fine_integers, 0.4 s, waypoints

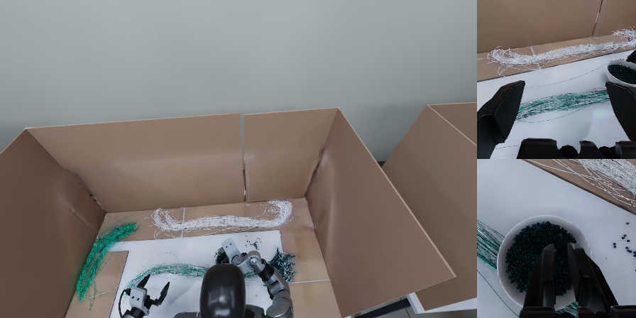R 283 18 83, 55 33 -77, 52 -86 0, 12. L 156 288 179, 91 -33 -26, -33 -94 4, 82. Camera -67 -36 1089, 68 0 -73, -2 -100 -2
28270,1776,8281,-26974,-7519,-9698,1185,15633,28786,17915,22925,-3608,17499,8180

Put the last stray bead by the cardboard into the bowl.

34508,-3731,6693,-28059,-5278,-9875,1163,15628,28789,17920,22929,-3613,17497,8180
